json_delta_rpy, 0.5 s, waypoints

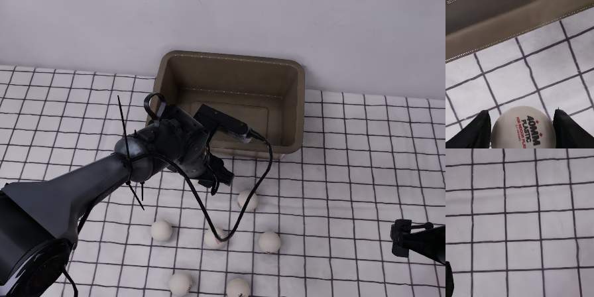R 274 -292 144, 49 1 -87, 1 -100 -1, 100. L 372 90 92, 25 -4 -97, -35 -94 -5, 39. Camera 2 8 815, 50 5 -86, 11 -99 0

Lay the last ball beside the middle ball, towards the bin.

{"right": {"position": {"x": -0.1, "y": -0.3, "z": 0.0}}, "left": {"position": {"x": -12.5, "y": 5.6, "z": -65.6}, "rotation": {"roll": 3.8, "pitch": 7.0, "yaw": -0.1}, "grip": 0.35}}
